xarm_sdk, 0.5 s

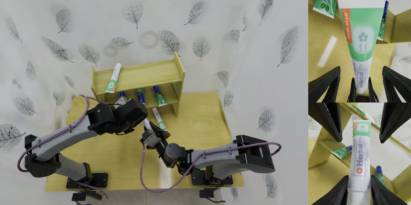R 175 -9 264, 86 50 4, 39 -72 57, 29. L 198 38 312, 60 -25 -76, 37 -76 54, 60. Camera -183 -42 959, 57 1 -82, -2 -100 -2
right.set_servo_cartesian([174.5, -9.2, 263.8, 85.7, -55.4, 123.7])
right.set_gripper_position(278)
left.set_servo_cartesian([197.8, 37.8, 312.1, 144.6, -21.0, 40.3])
left.set_gripper_position(573)

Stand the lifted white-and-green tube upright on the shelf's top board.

right.set_gripper_position(180)
left.set_servo_cartesian([209.5, 27.5, 293.2, 144.8, -20.3, 38.8])
